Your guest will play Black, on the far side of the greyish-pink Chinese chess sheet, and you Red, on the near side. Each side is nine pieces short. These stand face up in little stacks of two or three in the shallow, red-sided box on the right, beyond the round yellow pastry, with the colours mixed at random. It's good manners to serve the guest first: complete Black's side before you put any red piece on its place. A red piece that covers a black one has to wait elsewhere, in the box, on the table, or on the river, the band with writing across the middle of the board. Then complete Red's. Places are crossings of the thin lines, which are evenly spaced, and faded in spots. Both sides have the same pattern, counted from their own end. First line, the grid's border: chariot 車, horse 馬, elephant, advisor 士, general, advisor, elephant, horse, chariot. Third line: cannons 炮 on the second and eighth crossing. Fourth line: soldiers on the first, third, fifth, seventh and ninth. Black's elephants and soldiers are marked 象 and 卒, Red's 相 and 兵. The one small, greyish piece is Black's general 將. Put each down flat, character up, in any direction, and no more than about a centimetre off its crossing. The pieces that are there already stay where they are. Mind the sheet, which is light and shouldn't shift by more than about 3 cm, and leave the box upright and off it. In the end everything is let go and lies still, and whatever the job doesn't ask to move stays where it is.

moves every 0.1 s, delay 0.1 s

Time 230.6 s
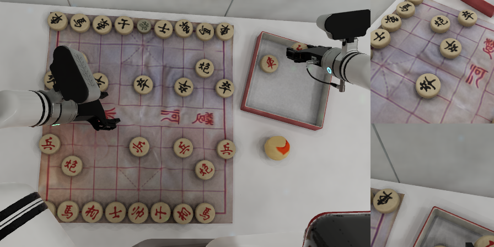C578 R595705331490587549598500519045e642608264 L484702291542589520544500410057e459581261

R491499496500499500504
R483500491500497500500
R472500486500494500500
R468499483500493500500
R472499486500493500500
R473499486500493500500
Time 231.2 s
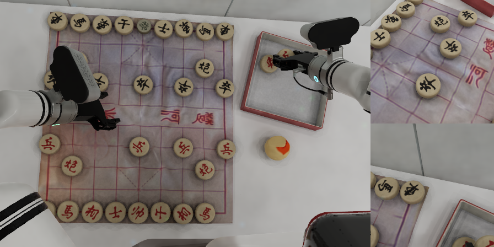C578 R585704325487587548597501526045e639609265 L484702291542589520544500410057e459581261

R470498484500492499500
R466498482500491500500
R466498482500491500500e488508502
R467499482500491500500
R466498482500492501500
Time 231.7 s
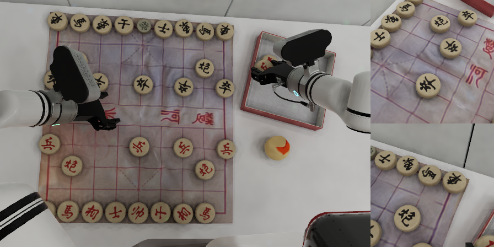C578 R570703317481587546592500539045e634611267 L484702291542589520544500410057e459581261

R467499483500492500500
R466501482500491500500
R466502482500491500500
R467503482500491500500
R466504481500491500500
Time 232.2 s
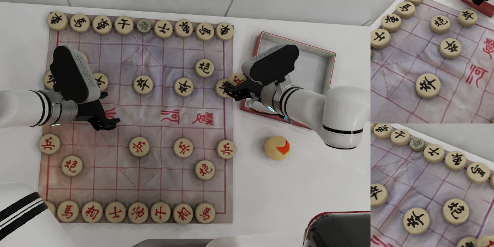C578 R554703309474586543585500552045e625613268 L484702291542589520544500410057e459581261

R467504482500491500500
R467505482500491500500
R467505481499491500500
R470505482499491500500
R470506483500490500500e482508496
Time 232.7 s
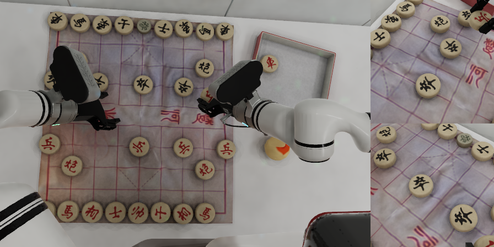C578 R538705300468587538576500564045e615616269 L484702291542589520544500410057e459581261

R469507482500489500500e481509495
R476504485499493501500
R480506489499495501500
R481508491500495500500
R482508488500495500500
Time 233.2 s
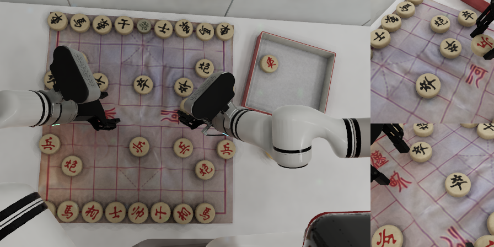C578 R527708294463587534567500574045e608618267 L484702291542589520544500410057e459581261

R488510491500496500500
R494511495
R495510496
R496509495
R498508496
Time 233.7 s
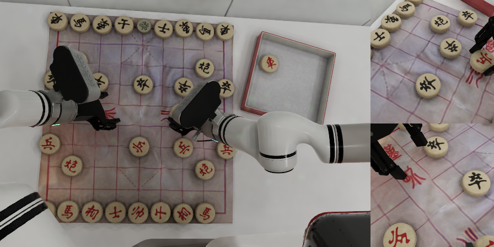C578 R522712292462587532564499577045e603620265 L484702291542589520544500410057e459581261

R499508497
R500508498
R499508498
R499507498
R499504497
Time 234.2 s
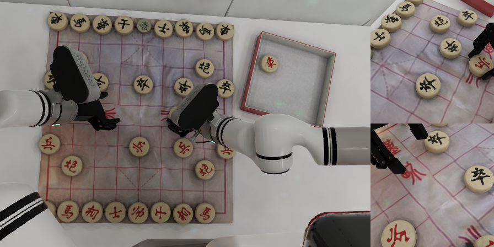C578 R522716292462587532564499577045e602622264 L484702291542589520544500410057e459581261

R499502497
R500501498
R500501498
R500501498
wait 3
R499500499500499500514
R499500500500499500513
R500500500500500500508
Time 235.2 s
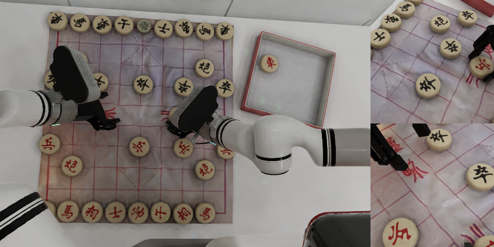C578 R522716291462587532563500577052e602623263 L484702291542589520544500410057e459581261

hold
hold
hold
R500495500
R500489500
R500484503
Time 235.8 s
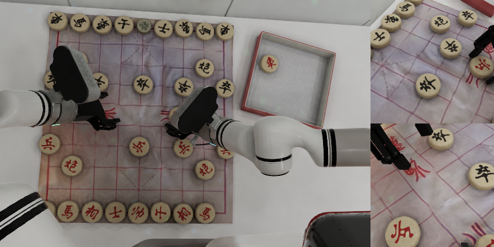C578 R522715290462587531563500578057e603622264 L484702291542589520544500410057e459581261

R501482504
R506482505501500501500 L504501499501500499500
R510482508 L508502499
R523486514502501503500 L510503497501499497500
R531488516503501504500 L512503498501500496500
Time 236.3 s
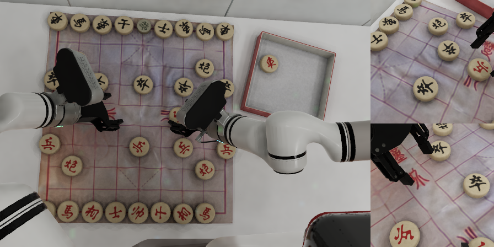C578 R524707291459586532562500578057e608618267 L486702291543588521544501410057e459581261

R531494515503502502500 L510504496
R529494515503502503500 L513503498501500497500
R532495514503500504500 L515503497502500497500
R537497518503501503500 L514504495501499497500
R537497517503502503500e540503485 L513504496501499497500
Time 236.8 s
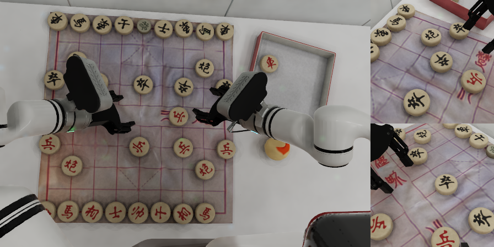C578 R538703298454581536562500578057e626617266 L493704290548585523543500410057e458584260

R536497516504501504500e539504482 L514505496
R536499515503502504500 L514505496500500498500
R536501515503501503500 L513505497
R536502515503501504500 L512505496
R537502515503501503500 L513505496
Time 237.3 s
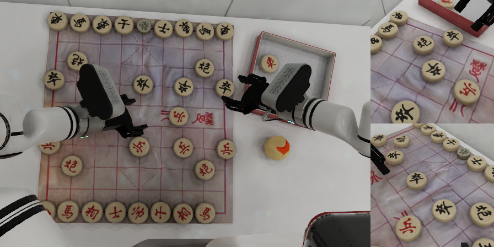C578 R555702305448575541562500578057e644616259 L500706289551583524543500410057e457587260

R536504514503501503500 L511505497
R535504514504501504500e521499482 L511506497499499501500
R532505511503501503500 L510505497499499502500
R531505512503501504500 L510505498498500503500
R531505513504500505500 L510505499497500505500
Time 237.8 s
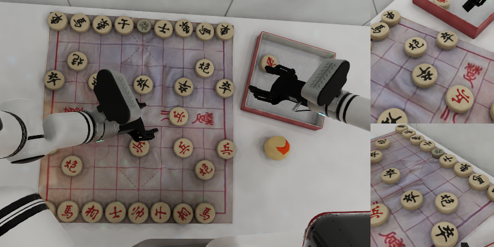C578 R571704312444569546563500578057e654614252 L505708287549584524544500410057e458587260

R525505508503500503500 L509503499499500503500
R519504506503500504500 L508503499499500503500
R518505507504500505500 L505505497497499505500
R518506506503501503500 L508502499498500504500
R509504504502500503500 L506502500499501503500
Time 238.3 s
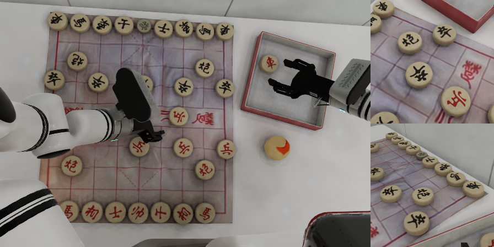C578 R583706317439562550563500578057e657616247 L509710286542588521544500410057e461586263

R508504504502500503500 L504502499499500502500
R508505503 L506501499499500502500
R506504502501500502500 L504502499
R504504501 L504502499
R502506500 L504502499
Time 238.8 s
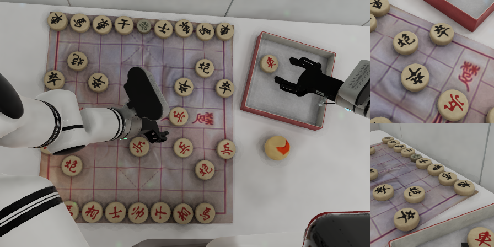C578 R587708319437558552563500577057e656619246 L511711286539590519544500410057e463586264

R502506500 L504502498499500501500
R502506500 L504502498
R501504500 L504500499
R499502500
hold
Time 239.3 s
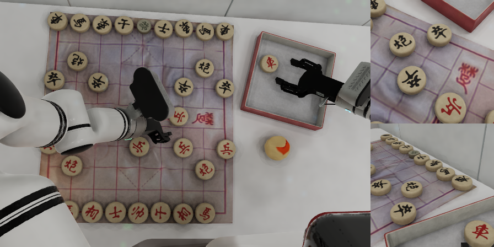C578 R588711319437558552563500577057e654621246 L513712286538591519543500410057e463586264

hold
hold
R493498505 L507499503
R488497510 L514498506
R483498513 L520499508
R484500513 L519501507
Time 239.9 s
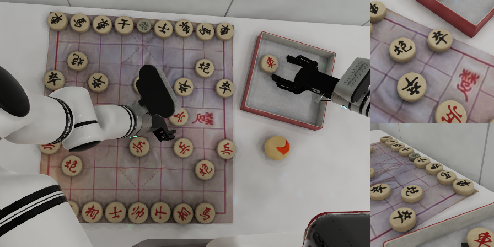C578 R585711322437558552563500578057e652621248 L516711287538591519544500410057e465587265

R487500509 L514501506
R491503507 L510503504
R493506506 L508505504
R492505504 L508506503
R494503503e493508499 L506504502
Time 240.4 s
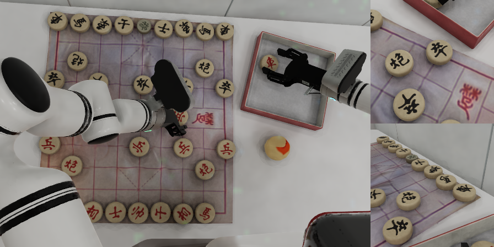C578 R580712326437558552563500577057e647623251 L522713290538591519544500410057e468589267

R497504502e494508497 L504505501
R499507500 L502506501
R499508499 L502507500
R498506500 L502507499
R498503500 L501504499
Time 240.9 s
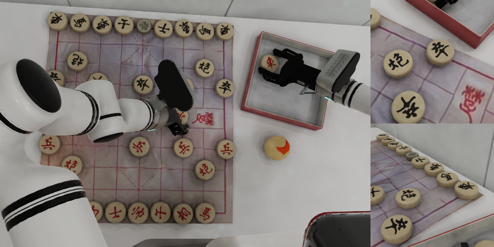C578 R579715327437558551563500578057e644626251 L523716291538591519544500410057e470591267

L501502499
hold
hold
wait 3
R500500500500500501480 L500500500500499500480
R500500500500500501480 L500500500500499500480
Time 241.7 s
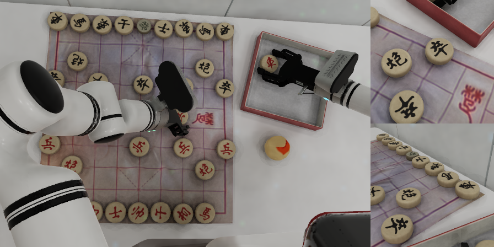C578 R579716327436558552563500578053e643627251 L524716291538590519543500410053e470592267

R500500500500500500488 L497500499499499500488e502498501
R500500500500500500493 L497500500499500501493e503498502
R501500501500500500493 L500500501501501501493
R502500501500500500493 L500500500501500500493
R500497500 L497500498e504496503
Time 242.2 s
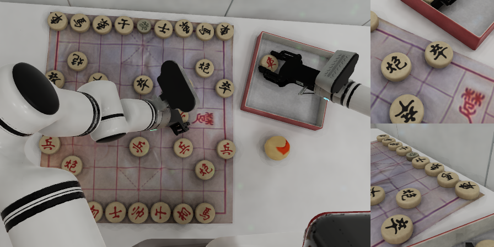C578 R579716327436557552563500578045e643627251 L524716291538590519543501410045e469592267

R499495500 L499497500e507493504
R502488501 L502491501
R504482501 L502486500
R505476501 L500481503
R506473502 L501478503
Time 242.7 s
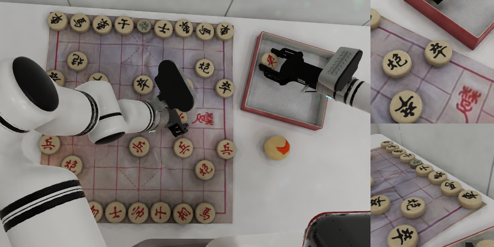C578 R577709326435557551562501578045e647623251 L524713290538591518544499410045e470589267

R506483503 L500486504
R505495503 L500494504
R502500501 L501498501
L502498501
L502499501
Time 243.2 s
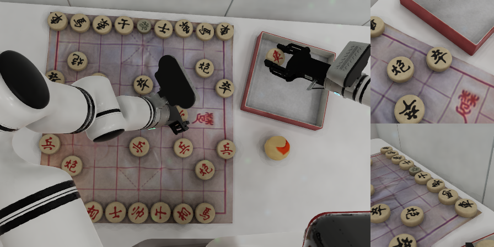C578 R578704327436557551563500578045e652619251 L523709290538591519544500410045e469585267

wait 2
R498500491500498500504 L496499498500501500504e502496501
R494500482500496500500 L490499497e500495500
R492501472500493500500 L488497497
R492501467500491499500 L485496496
R493501470500492499500 L485498495
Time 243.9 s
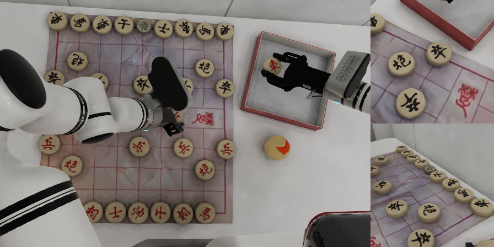C578 R575703318432557546556500583045e654618250 L519708289538591518544500410045e468583267

R493500470500491500500 L485497495
R492499466500489500500 L482496493
R490499465500487500500 L479496493
R490499466500487500500 L480496494
R490498466500487499500 L479496493
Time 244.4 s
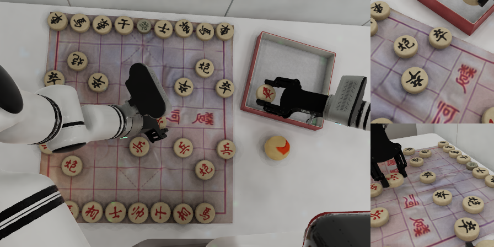C578 R571703301424557532539500592045e657616248 L510707285538591518544500410045e464580264

R489497465500487500500 L478496493
R489498466500487500500e503501495 L479497493
R489499465500487500500e502503495 L479498493
R489500464501486500500 L478498494
R488501463500487500500 L479499494
